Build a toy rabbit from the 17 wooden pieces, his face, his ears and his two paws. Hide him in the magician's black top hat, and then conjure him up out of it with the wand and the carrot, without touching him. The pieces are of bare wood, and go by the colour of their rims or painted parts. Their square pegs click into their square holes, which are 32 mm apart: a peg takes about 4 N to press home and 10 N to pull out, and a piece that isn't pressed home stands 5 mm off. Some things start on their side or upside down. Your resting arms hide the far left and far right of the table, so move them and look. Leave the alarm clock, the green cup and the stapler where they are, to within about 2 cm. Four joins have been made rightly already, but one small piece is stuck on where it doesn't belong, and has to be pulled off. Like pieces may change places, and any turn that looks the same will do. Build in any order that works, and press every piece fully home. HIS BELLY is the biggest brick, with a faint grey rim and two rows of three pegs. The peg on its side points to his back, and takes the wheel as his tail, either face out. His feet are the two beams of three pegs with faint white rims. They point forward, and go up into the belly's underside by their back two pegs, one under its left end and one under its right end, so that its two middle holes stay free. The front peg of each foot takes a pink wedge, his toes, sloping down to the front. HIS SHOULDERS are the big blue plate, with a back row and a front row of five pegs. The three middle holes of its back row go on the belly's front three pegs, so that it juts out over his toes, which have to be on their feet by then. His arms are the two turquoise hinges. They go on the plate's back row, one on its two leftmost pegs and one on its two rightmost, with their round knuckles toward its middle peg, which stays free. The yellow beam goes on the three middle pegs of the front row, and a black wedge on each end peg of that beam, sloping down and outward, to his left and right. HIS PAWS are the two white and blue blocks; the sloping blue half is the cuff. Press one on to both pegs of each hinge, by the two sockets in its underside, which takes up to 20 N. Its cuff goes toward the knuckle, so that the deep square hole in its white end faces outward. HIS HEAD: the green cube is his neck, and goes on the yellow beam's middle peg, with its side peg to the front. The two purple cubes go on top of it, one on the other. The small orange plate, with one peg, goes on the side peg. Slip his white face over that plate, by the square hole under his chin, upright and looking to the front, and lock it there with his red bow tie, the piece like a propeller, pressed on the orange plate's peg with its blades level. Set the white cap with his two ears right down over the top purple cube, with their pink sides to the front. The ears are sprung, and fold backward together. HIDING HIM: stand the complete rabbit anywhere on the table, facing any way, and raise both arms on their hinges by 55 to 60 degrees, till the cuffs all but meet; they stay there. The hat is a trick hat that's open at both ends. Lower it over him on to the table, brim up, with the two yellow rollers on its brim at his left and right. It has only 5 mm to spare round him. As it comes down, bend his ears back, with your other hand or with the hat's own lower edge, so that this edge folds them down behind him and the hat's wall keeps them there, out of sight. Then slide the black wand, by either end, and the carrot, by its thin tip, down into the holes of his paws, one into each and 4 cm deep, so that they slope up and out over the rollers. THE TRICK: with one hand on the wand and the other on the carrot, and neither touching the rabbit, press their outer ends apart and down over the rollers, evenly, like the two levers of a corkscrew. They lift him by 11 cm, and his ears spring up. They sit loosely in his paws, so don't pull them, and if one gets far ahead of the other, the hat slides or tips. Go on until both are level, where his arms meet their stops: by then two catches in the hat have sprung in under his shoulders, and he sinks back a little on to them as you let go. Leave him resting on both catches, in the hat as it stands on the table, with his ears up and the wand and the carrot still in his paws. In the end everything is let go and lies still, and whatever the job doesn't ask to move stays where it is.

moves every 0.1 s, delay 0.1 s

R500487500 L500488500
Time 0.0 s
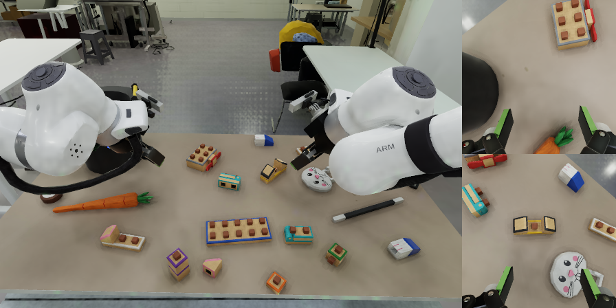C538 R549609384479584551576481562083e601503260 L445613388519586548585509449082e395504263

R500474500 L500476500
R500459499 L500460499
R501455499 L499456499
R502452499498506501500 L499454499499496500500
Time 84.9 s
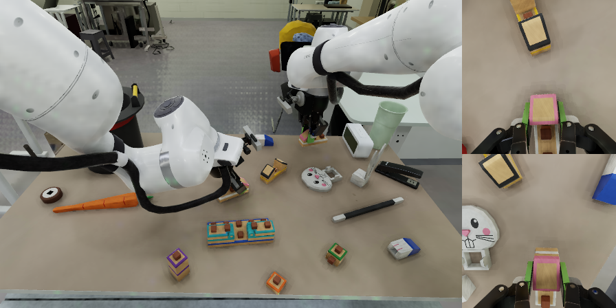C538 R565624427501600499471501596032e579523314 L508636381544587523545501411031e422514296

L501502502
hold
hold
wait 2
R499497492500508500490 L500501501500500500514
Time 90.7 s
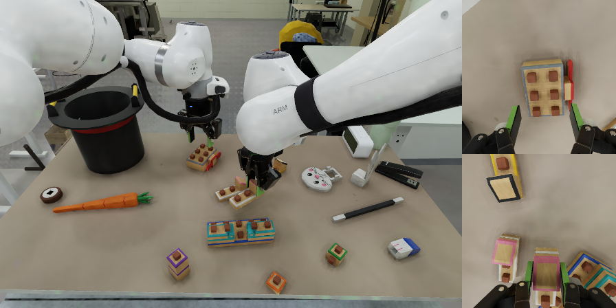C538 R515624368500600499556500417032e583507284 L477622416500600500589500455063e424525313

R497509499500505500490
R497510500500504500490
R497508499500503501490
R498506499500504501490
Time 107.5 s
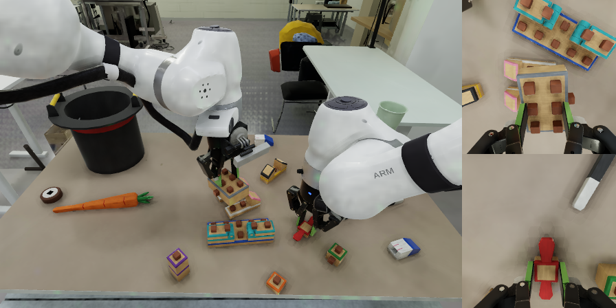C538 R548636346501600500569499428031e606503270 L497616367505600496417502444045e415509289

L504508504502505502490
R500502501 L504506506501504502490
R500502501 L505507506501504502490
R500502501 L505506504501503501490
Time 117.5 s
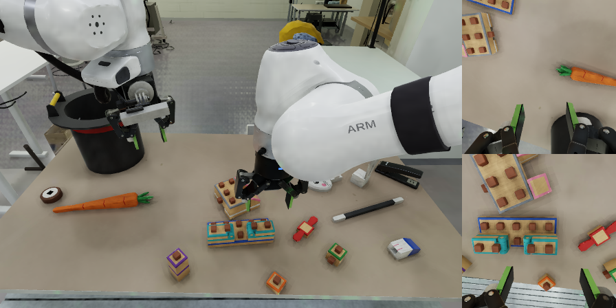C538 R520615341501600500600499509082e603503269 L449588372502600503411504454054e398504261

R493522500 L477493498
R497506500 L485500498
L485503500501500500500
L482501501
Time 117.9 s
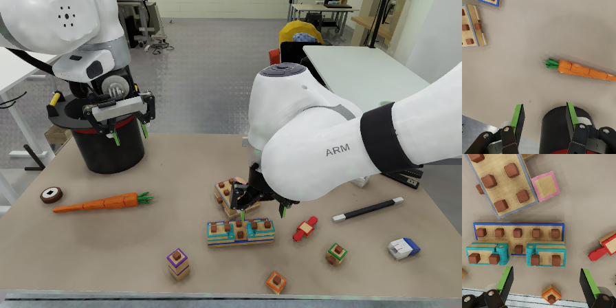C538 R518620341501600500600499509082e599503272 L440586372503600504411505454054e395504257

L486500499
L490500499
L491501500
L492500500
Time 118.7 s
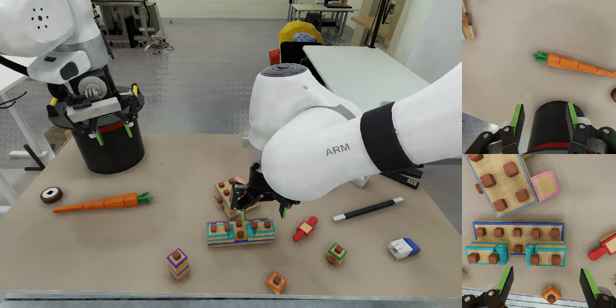C538 R518620341501600500600499509082e599503272 L432586371504600506411506455054e393505254

hold
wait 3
R499509500
R499518500
R499516500
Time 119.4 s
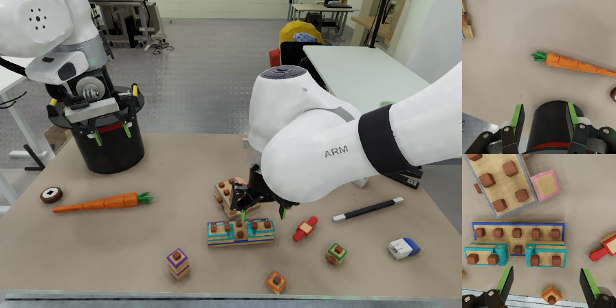C538 R518624341501600500600499509082e598503272 L431586372504600506411507455054e393505254

R500506500
R500506500
R501516500
R500519500
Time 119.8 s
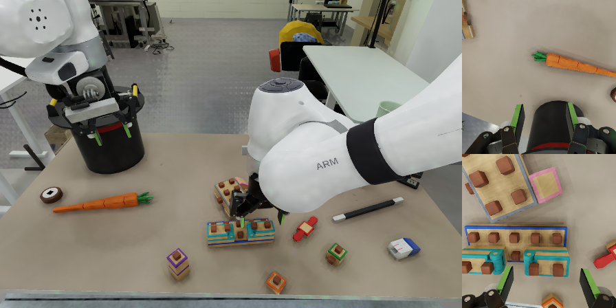C538 R518629341501600500600499509082e595503274 L431586372504600506411507455054e393505254

R499514500
R500506500
R500505500
R500503500500500500460
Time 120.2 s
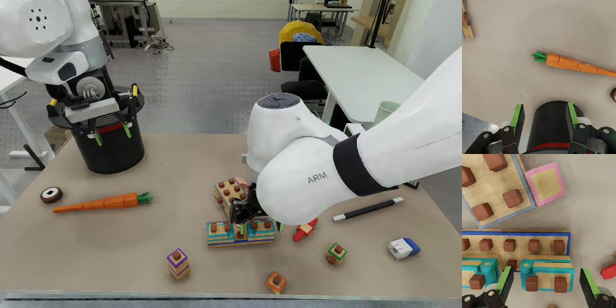C538 R518633341501600500600499509082e592504275 L431586372504600506411507455054e393505254

R499501500500500500460
R500499500500500500460
R500499500500500500460
R500500500500500500460
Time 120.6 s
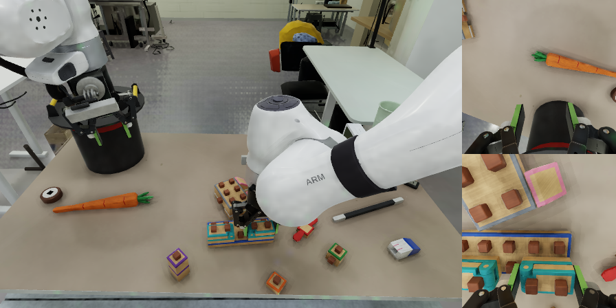C538 R518634341501600500600499509064e591504276 L431586372504600506411507455054e393505254

R500500500500500500460
R500500500500500500460
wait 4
R500496500
R500492500
R500484500
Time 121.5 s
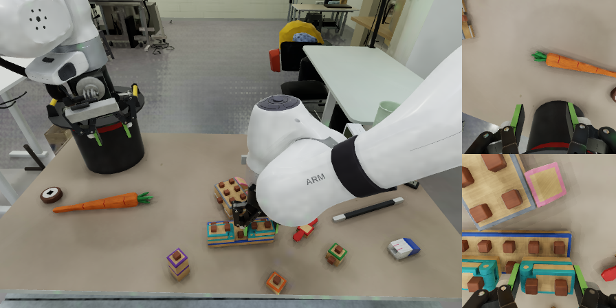C538 R517633341500600500600500509064e592504275 L431586372504600506411507455054e393505254

R500480500
R501478500
R501478500
R501487500
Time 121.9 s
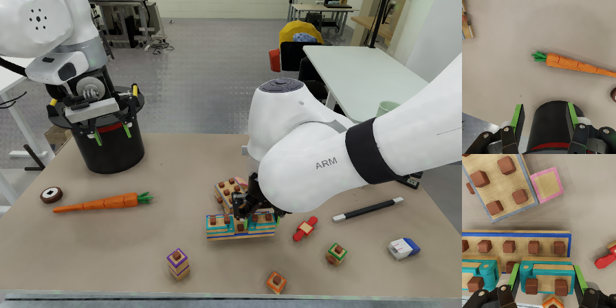C538 R517624341500600500600500509064e596503273 L431586372504600506411507455054e393505254

R501495500
hold
hold
hold
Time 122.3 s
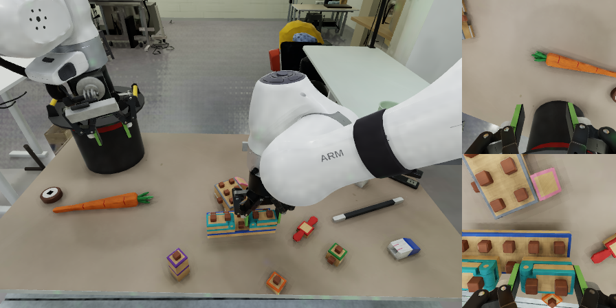C538 R518623341500600500600500509064e597503272 L431586372504600506411507455054e393505254

hold
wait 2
R500491501500508500490
R500483500500516500490
R501478499500517500490
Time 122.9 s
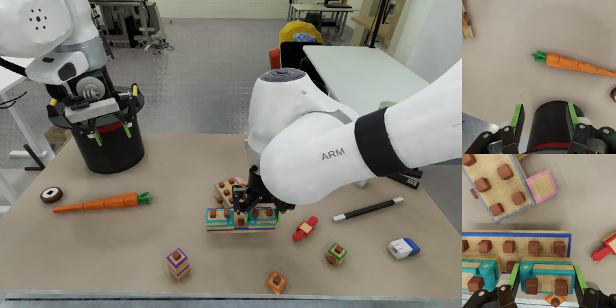C538 R517620342500600500600500497064e598503271 L431586372504600506411507455054e393505254

R501479499500517500490
R499482503500518500490
R497482507500517499490
R495487511499517499490
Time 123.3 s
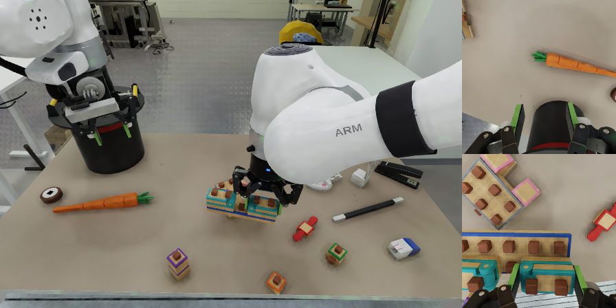C538 R517612342500600500596500474064e601502269 L431586372504600506411507455054e393505254

R494491515499518500490
R492496517499518500490
R491497517500517500490
R490499517500517500490
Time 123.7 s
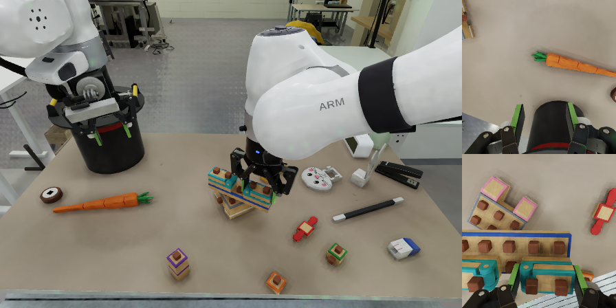C538 R514609350500600500584500446064e596503272 L431586372504600506411507455054e393505254

R491500518499517500490
R491501518499517500490
R491501518499518500490
R493505514500518500490
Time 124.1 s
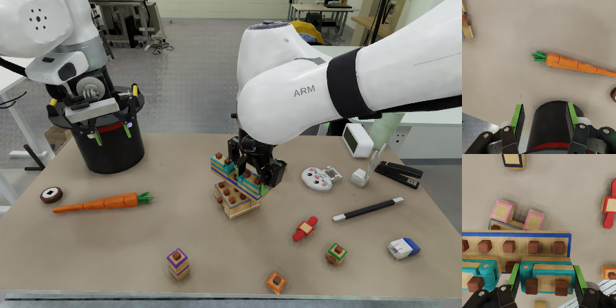C538 R511609358500600500566500425064e591504276 L431586372504600506411507455054e393505254

R495509510500516500490
R496507505500509500490
R498508502500505500490
R499508500499505500490
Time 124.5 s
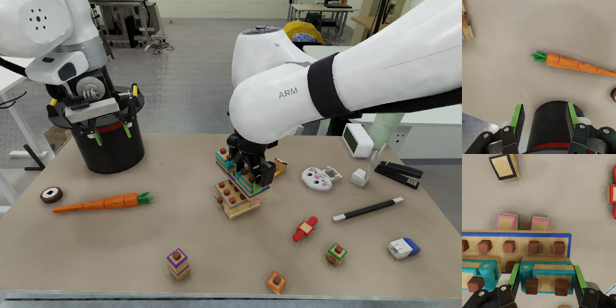C538 R510612361500600500553500415064e588505279 L431586372504600506411507455054e393505254

R499510500499504500490
R498509500500503500490
R499507500500503500490
R500507499500503500490
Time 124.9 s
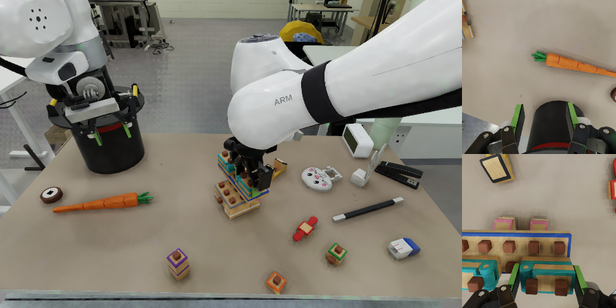C538 R510615361501600500548499413064e586505280 L431586372504600506411507455054e393505254

R500508500500503500490
R500506500
R500503500
hold
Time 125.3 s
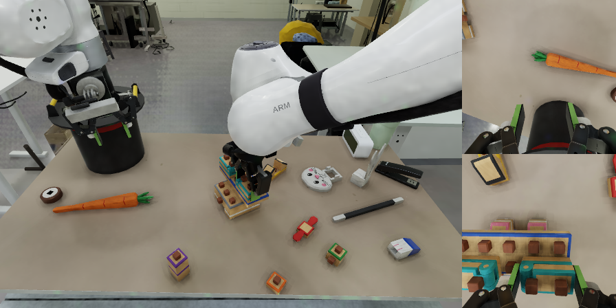C538 R510617361501600500546499411064e586505281 L431586372504600506411507455054e393505254

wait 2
R499501500
R499502500
R500503500
R500503500
R500503500
R500503500
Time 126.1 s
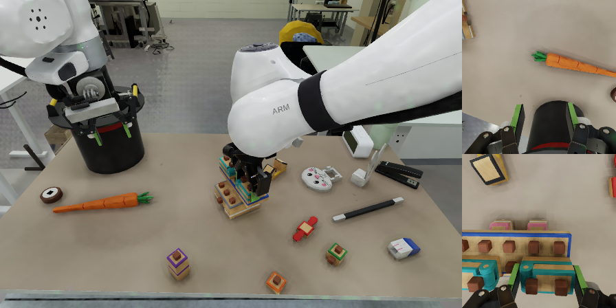C538 R510618361501600500546499411064e586506281 L431586372504600506411507455054e393505254

R500503500
R499502500
R499502500
R500503500
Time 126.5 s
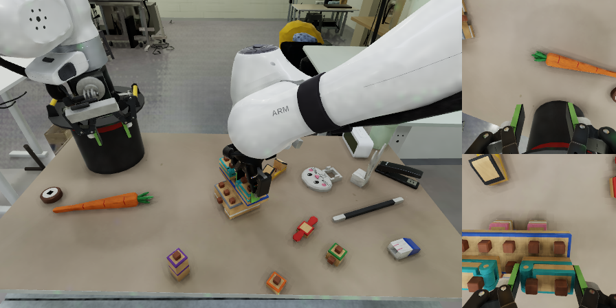C538 R510619361501600500546499411064e585506281 L431586372504600506411507455054e393505254

R500504500
R500504500
R500503500
hold
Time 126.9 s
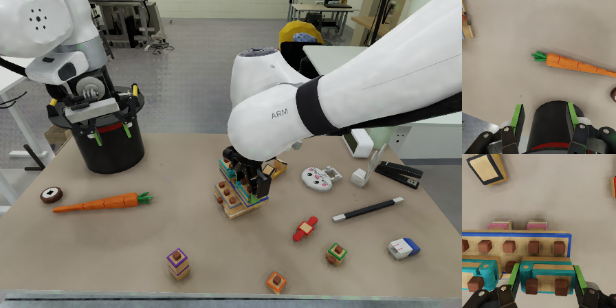C538 R510620361501600500546499411064e585506281 L431586372504600506411507455054e393505254

R501505498
R502508497499500500490
R503509497
R503509497
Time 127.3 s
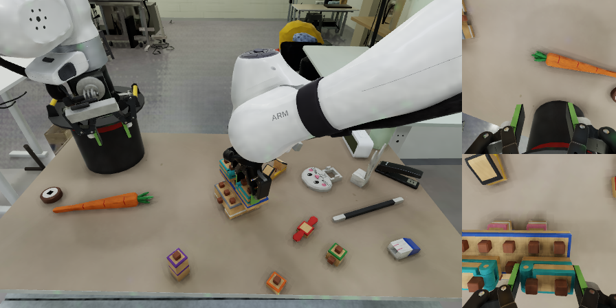C538 R510621360500600500546500411064e585506281 L431586372504600506411507455054e393505254

R503511496498500498490
R504513496
R504514496
R503512496
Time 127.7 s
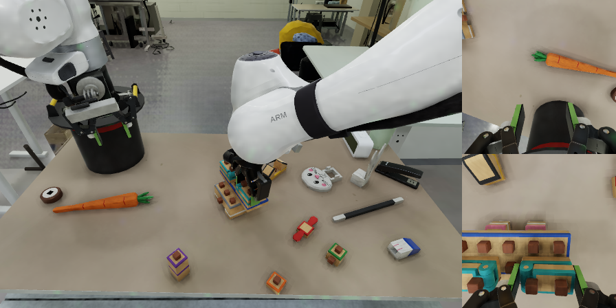C538 R510622360501600499546499411064e585506282 L431586372504600506411507455054e393505254

R503513496
R503513497
R502513497
R502513497
R502513497
R502513497
R502513497
R502513497
R502513497
R502513497
R502513497
R502513497
R502513497
R502513497
R502513497
R502513497
R501506499500500499490
R500500500500500500490
R500500500500500500514
R500500500500500500509
R500500500500500500509
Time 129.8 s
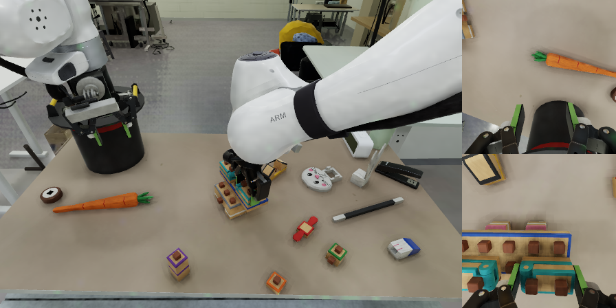C538 R510622360501600499546499411069e584506282 L431586372504600506411507455054e393505254

hold
hold
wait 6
R500488500
R500475500
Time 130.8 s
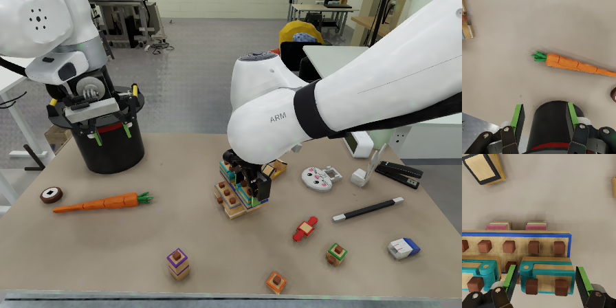C538 R510621360501600499546499411072e586506281 L431586372504600506411507455054e393505254

R503462505500498500460
R506459509500496500460
R512473520500495500461
R516486526500495499471
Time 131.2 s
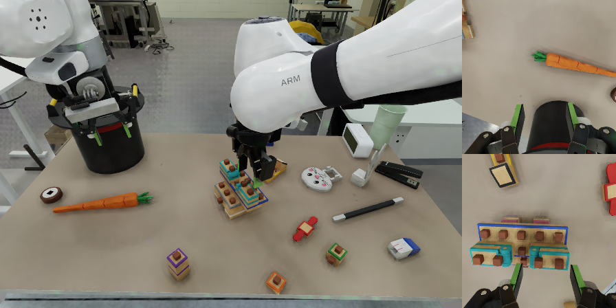C538 R512605364500600500550500414051e589505280 L431586372504600506411507455054e393505254

R517495528500496499480
R515498527500496500490
R516500528500495500500
R517504528500495500500
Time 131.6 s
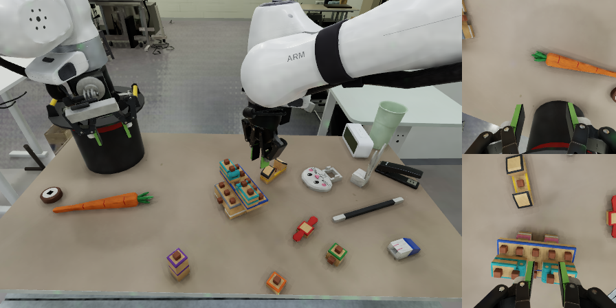C538 R520604376501600500556500417031e588506283 L431586372504600506411507455054e393505254

R515507529500496500500
R514507528500495501500
R515508528500495501500
R515512527500496501500
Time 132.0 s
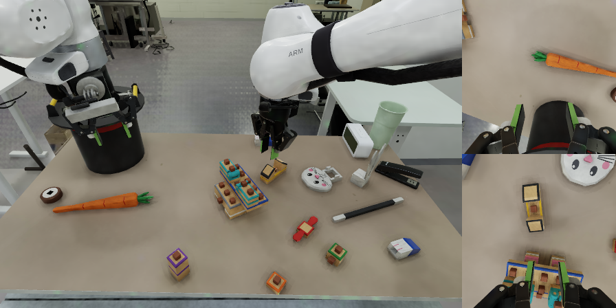C538 R526607386500600500561500421031e586507287 L431586372504600506411507455054e393505254

R513515524500496500500
R511516522500496500500
R506509514
R502509508500498500500
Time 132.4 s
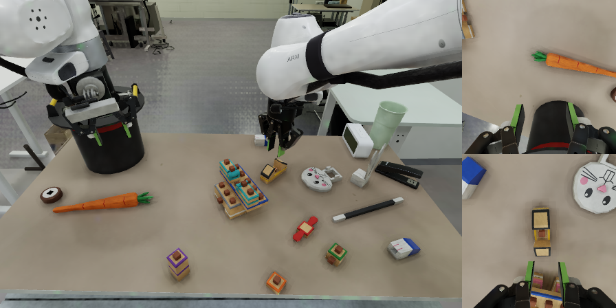C538 R532613396500600500565499424031e583510294 L431586372504600506411507455054e393505254

R502511505
R503515507500498500500
R502512506
R501507504
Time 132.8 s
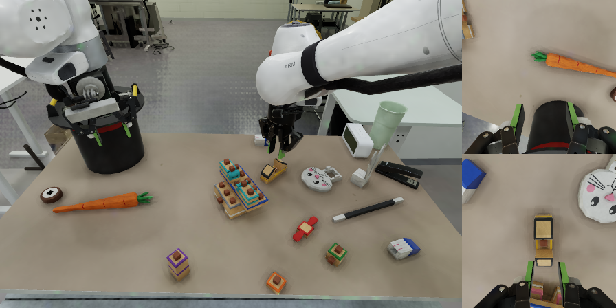C538 R534618398501600499567499426031e582511296 L431586372504600506411507455054e393505254

R501506503501499501500
R501507504
R502508504
R501507503500499500500
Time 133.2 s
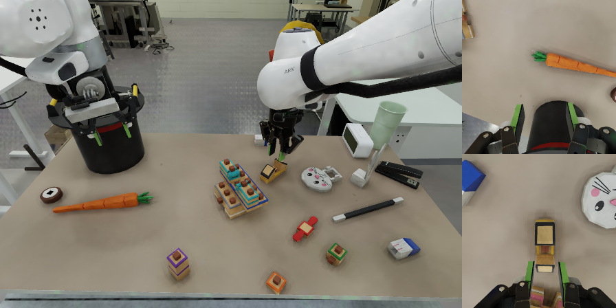C538 R534621398500600500568500427031e581512297 L431586372504600506411507455054e393505254

R500504503
R500501502
hold
hold
